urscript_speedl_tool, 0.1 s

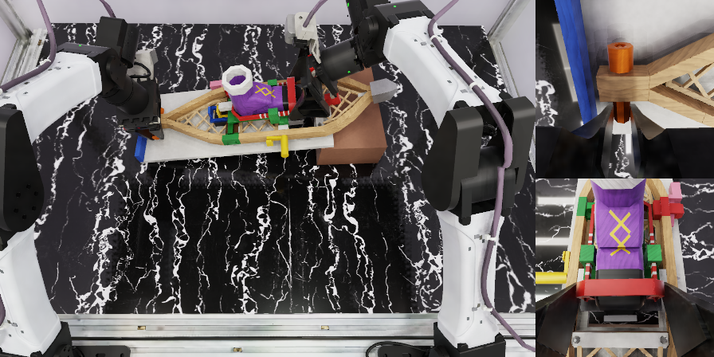R 57 599 479, -85 53 -1, -2 -1 100, 82. L -222 688 451, 18 94 29, 98 -19 -1, 15. Camera 724, 1 89 45, 100 -1 0

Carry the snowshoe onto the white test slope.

speedl(in_tool([0.001, -0.003, 0.001, 0.00, 0.00, 0.00]), a=5) # right
rq_move(48) # right
speedl(in_tool([0.000, 0.000, 0.000, 0.00, 0.00, 0.00]), a=5) # left
rq_move(255) # left
